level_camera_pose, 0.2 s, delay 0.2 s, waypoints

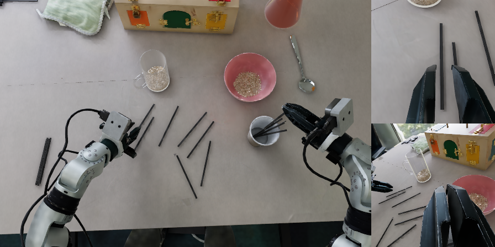R 203 647 184, -71 22 67, 70 30 65, 2. L -138 825 188, 43 65 62, 85 -8 -51, 16. Camera 860, -1 97 23, 100 1 0
R551662296429522567570530565002 L466706297543565562585492449016

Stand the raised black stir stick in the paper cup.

R550667296429522567570530565000 L466712299543565562586492449017
